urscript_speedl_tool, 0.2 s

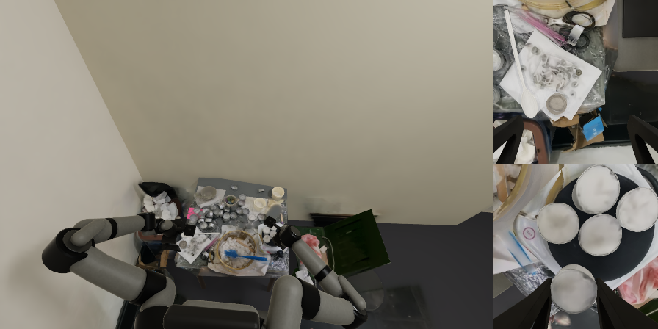R 182 1074 460, -19 97 15, 64 0 77, 37. L -257 1022 436, 30 95 -3, -12 1 -99, 89. Camera 1177, 2 76 65, 100 -3 0

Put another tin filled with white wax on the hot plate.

speedl(in_tool([0.004, 0.004, 0.049, 0.00, 0.00, 0.00]), a=5) # right
rq_move(180) # right
speedl(in_tool([0.000, 0.000, 0.000, 0.00, 0.00, 0.00]), a=5) # left
rq_move(0) # left
